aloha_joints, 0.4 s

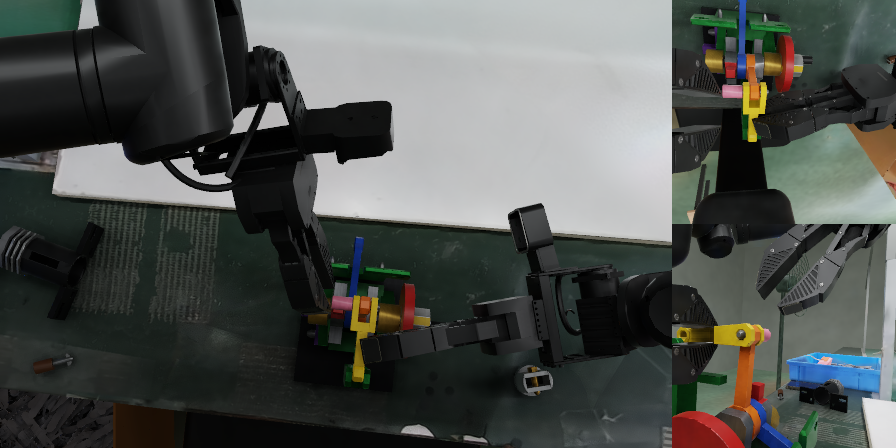R joints -90 -68 130 -119 -126 30 46, 207 -31 160, -27 96 -1, 6 0 -100, 14. L joints -117 33 -110 -109 87 63 -56, 259 33 210, -56 -28 -78, -82 3 57, 28. Camera 203 9 893, 18 2 -98, 9 -100 0
[-2.046, 0.584, -1.914, -1.911, 1.524, 1.095, -0.983, 0.26, -1.572, -1.189, 2.261, -2.071, -2.191, 0.527, 0.806, 0.13]

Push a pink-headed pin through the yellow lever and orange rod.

[-2.046, 0.584, -1.914, -1.911, 1.524, 1.095, -0.983, 0.27, -1.566, -1.232, 2.255, -2.127, -2.079, 0.433, 0.784, 0.00]
